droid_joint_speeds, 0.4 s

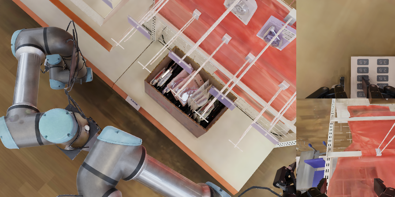R joints 11 -149 128 -85 -35 -68, 371 -368 1088, 83 0 -55, 2 100 3, 88. L joints 137 24 74 -188 -90 109, 193 705 17, 0 0 -100, 88 48 0, 36. Camera 98 -19 2134, 14 12 -98, 66 -75 0

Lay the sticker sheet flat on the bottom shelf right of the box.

[0.00, 0.00, 0.00, 0.00, 0.00, 0.00, 0.00, 0.00, 0.02, -0.03, 0.01, 0.00, 0.00, 0.58]
